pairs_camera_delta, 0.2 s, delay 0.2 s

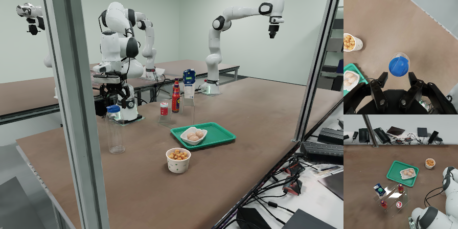R -285 -36 1151, 0 94 35, -99 -6 14, 64. Camera 614, 1 -93 -36

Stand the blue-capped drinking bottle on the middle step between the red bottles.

position x=-6 y=+16 z=-23 rotation rx=+0.6 ry=-0.1 rz=+0.1 grip=+1
